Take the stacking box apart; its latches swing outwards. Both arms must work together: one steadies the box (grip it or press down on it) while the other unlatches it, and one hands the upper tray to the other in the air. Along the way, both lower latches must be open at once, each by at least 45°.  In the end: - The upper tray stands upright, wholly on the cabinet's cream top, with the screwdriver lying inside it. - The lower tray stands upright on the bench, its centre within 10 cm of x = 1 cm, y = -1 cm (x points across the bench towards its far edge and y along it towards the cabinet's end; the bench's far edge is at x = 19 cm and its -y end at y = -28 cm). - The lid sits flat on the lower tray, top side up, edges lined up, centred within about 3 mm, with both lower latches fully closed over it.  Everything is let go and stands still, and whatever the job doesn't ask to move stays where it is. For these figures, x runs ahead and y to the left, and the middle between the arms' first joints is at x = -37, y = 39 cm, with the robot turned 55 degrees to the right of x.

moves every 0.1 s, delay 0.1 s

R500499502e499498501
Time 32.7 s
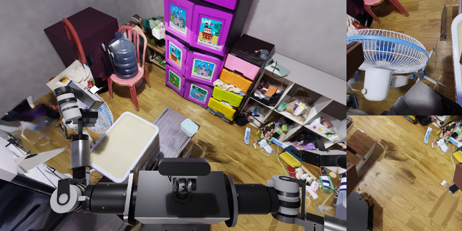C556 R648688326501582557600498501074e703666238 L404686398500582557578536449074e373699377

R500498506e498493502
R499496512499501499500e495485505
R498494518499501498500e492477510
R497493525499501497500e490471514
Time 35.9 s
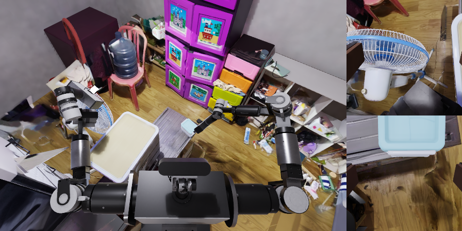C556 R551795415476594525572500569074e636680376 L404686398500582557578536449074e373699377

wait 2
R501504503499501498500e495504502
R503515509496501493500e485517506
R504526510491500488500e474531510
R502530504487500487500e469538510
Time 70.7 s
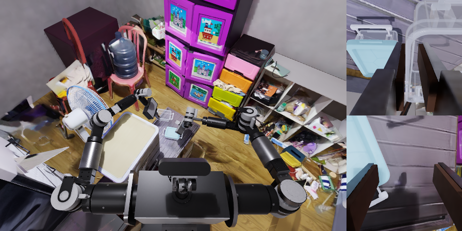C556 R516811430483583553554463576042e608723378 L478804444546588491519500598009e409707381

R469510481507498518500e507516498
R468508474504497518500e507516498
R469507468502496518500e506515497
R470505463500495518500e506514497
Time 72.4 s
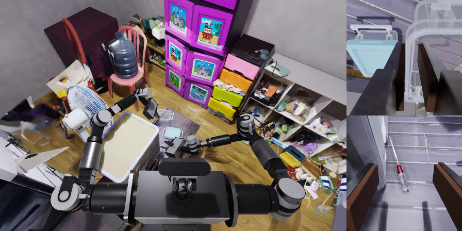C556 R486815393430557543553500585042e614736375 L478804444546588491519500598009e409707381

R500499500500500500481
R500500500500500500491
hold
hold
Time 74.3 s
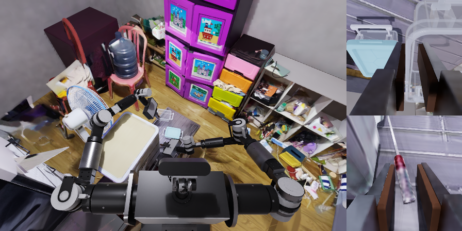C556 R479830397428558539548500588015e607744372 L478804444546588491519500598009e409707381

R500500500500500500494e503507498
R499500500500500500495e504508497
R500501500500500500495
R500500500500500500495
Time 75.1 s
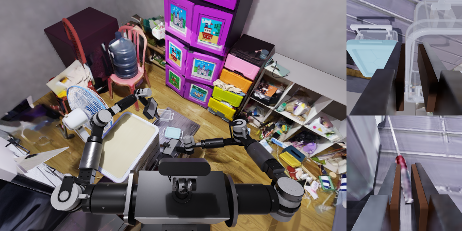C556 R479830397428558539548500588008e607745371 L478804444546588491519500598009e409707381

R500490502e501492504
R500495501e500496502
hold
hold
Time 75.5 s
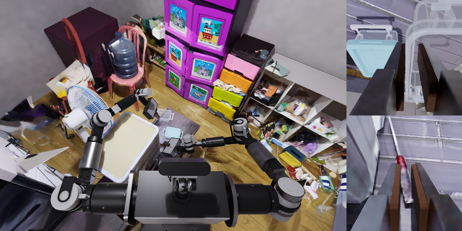C556 R480828397428558539548500588008e609743372 L478804444546588491519500598009e409707381

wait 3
R508501503e508501501
R524504508e522502502
R528505510500501500500e524502502
R515503506e512501501
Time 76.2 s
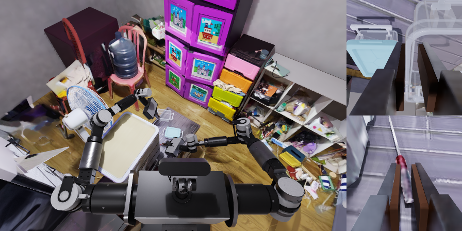C556 R487829400428557540549500587008e613743373 L478804444546588491519500598009e409707381

R503501501
hold
hold
hold
R500500500500500500515
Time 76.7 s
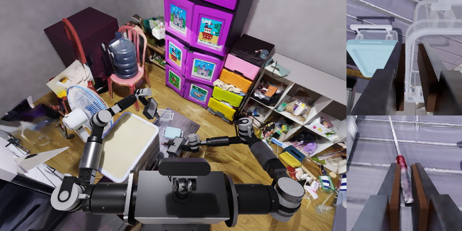C556 R488829400429557540549500587008e615744373 L478804444546588491519500598009e409707381

R500500500500500500515
R500500500500500500506
hold
hold
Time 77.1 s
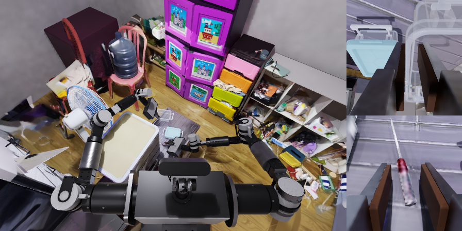C556 R488829400429557540549500587022e616744372 L478804444546588491519500598009e409707381

hold
R499497500e502503499
R499491499e507508497
R499484498500501500500e512512495
R499478499e514514494
R500476500e515514494
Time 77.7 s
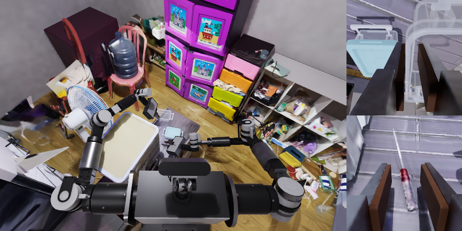C556 R487822399429558541549499587022e619748371 L478804444546588491519500598009e409707381

R502479502e514512494
R502487502e509508496
R501495501e504503498
hold
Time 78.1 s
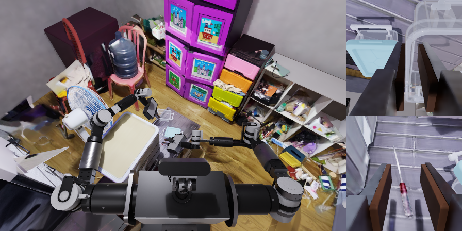C556 R488816400429557541550500587022e623751369 L478804444546588491519500598009e409707381

hold
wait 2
R501501501e500499501
R501502504500499497500e498497501
R502504507500499494500e495496502
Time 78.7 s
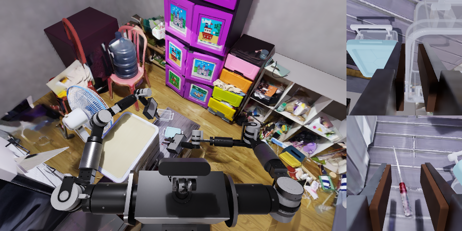C556 R488817401430559540549499587022e622751370 L478804444546588491519500598009e409707381

R503505509500499493500e492494503
R503507510500498491500e490491504
R503506510500497489500e487490504
R503505509499495488500e487489505
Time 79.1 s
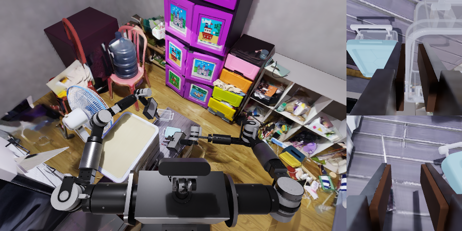C556 R490820405438568538545492589022e619748371 L478804444546588491519500598009e409707381

R502503507497494489500e486488505
R501501504496493490500e485487504
R499498500496491490500e485487504
R497495497496490491500e484487504
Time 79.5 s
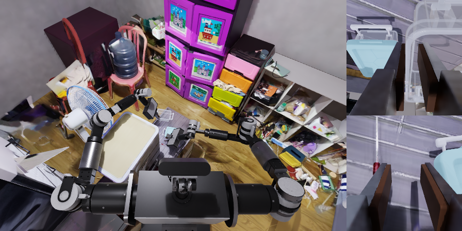C556 R491821406446580527533490594022e613743373 L478804444546588491519500598009e409707381

R496492495495490493500e485487503
R495490494495490495500e486487503
R493489493495490497500e487488502
R493488493495491498500e489490501
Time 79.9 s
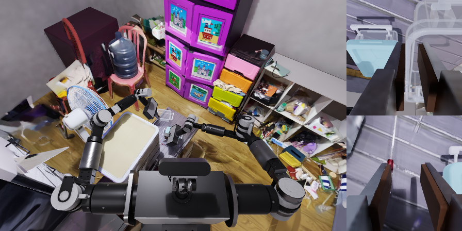C556 R489818403450586512517496598022e607738374 L478804444546588491519500598009e409707381

R493489494496493499500e491492501
R494491495497494500500e493494501
R497494497499496500500e497497500
R499497499e499499500
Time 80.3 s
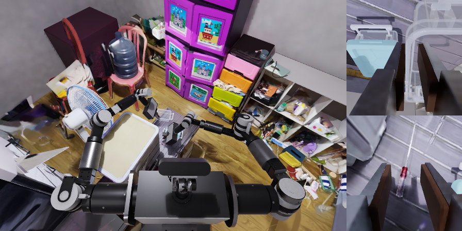C556 R487814401450587504508500600022e604735374 L478804444546588491519500598009e409707381

hold
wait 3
R496517502500501500500e493510495
R489550502500503500500e480529485
R488557498e478532482
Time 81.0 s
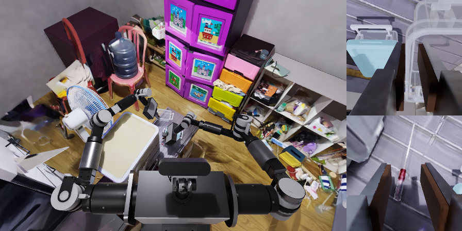C556 R484823402450586506510499599022e601738372 L478804444546588491519500598009e409707381

R494529496e488516490
R499506498
hold
hold
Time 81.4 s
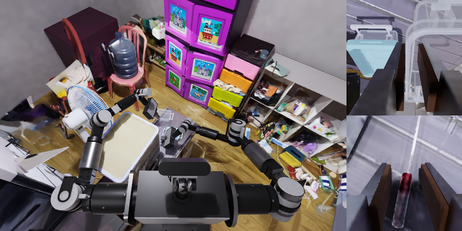C556 R483831401450587506511500599022e597745369 L478804444546588491519500598009e409707381

hold
R500501500500500500495
R500502500500500500495
R500503500500500500492
R500502500500500500492
R500500500500500500493
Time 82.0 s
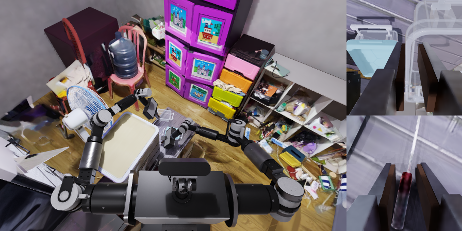C556 R483831401450587506511500599013e597745369 L478804444546588491519500598009e409707381

R500500500500500500495
R500500500500500500495
R500500500500500500495
R500500500500500500495
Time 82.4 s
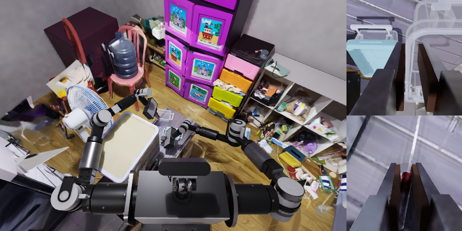C556 R483831401450587506511500599008e597744369 L478804444546588491519500598009e409707381

R500500500500500500495
R500500500500500500495
R503494502499501499506e501496502
R510477507497505497500e505486507
R518457513495509495500e510473513
R526440518495511493500e514463516
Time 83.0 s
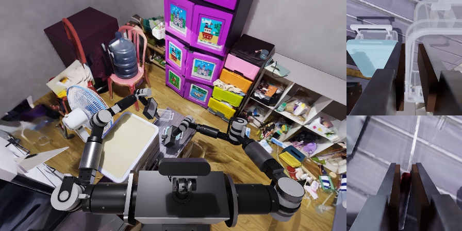C556 R488822403455589505518504598009e600738372 L478804444546588491519500598009e409707381

R531430519495513492500e516457516
R533426517497515492500e516455514
R533430513499514492500e515457511
R528443509500511494500e512465507
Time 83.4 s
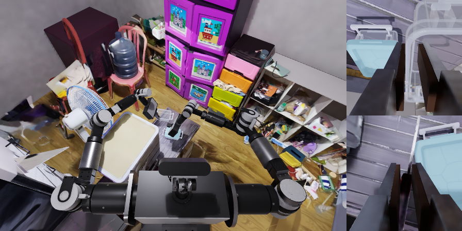C556 R502792409468594507539506592008e605723377 L478804444546588491519500598009e409707381

R517464506500507497500e508478504
R506486503e502491501
R501497501
hold
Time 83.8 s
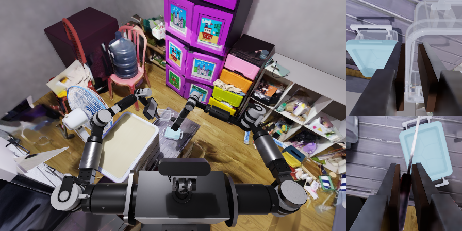C556 R506784411471595509544505589008e608715379 L478804444546588491519500598009e409707381

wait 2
R500499508e497500500
R503497526501500500500e494502499
R509496543e492504498
R514499548e490505498
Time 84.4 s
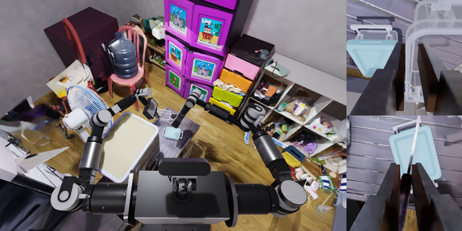C556 R508782422471595510544504590008e606716378 L478804444546588491519500598009e409707381

R516503540e491505498
R512504524e494503499
R505502509e496501499
hold
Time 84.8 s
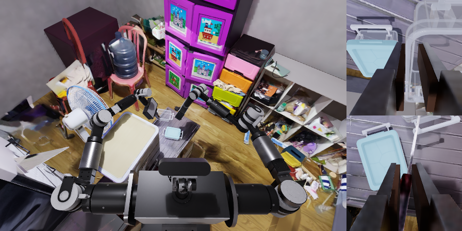C556 R513783433471595510545504589008e604717378 L478804444546588491519500598009e409707381

hold
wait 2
L507497498e501495500
L524492491500497500491e505484499
L540487482501494500491e509470498
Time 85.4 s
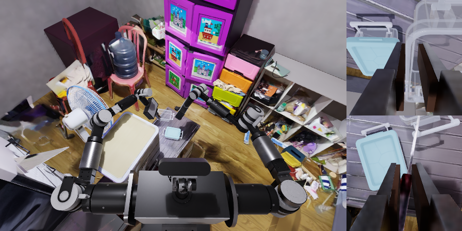C556 R513783433471595510545504589008e604717378 L483803442546588492517500599009e411703380

L545484474501493500491e512462496
L541485469500493500491e513462494
L531488470499494500491e511467494
L517493479499496500491e507479495
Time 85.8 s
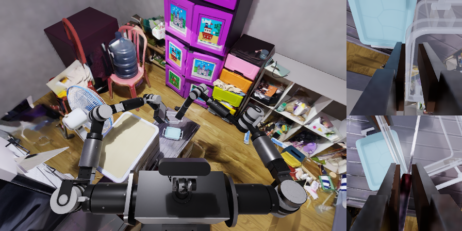C556 R513783433471595510544504589008e604717378 L500797430547588497506500600009e415691379

L506497492e503491498
hold
hold
hold
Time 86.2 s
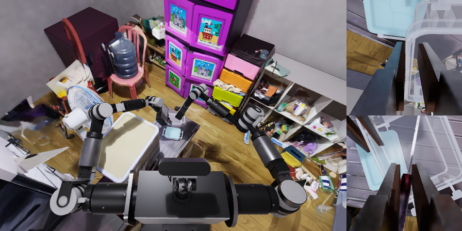C556 R513783433471595510544504589008e602719377 L502796428547588497505500600009e416687378

hold
R496514503e491505498
R490539508499501500500e479516493
R490544506e477518492
R495522501e489509496
R499505499
